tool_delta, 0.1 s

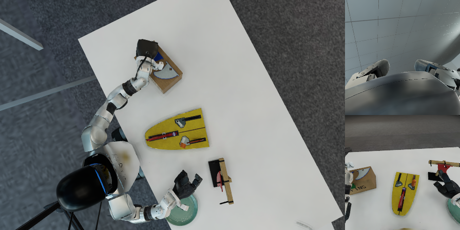R 80 847 -217, 28 -72 63, 85 49 18, 39, tips -25 58 122, -25 111 123, -53 48 55. L -103 923 319, 1 100 9, 42 -9 90, 2, tips 21 77 118, 25 96 115, 58 47 55. Camera 1049, 0 100 4, 100 0 0

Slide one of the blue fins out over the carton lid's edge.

R500500500500500500497t500500500 L505489508505497523504t500500500i500500500
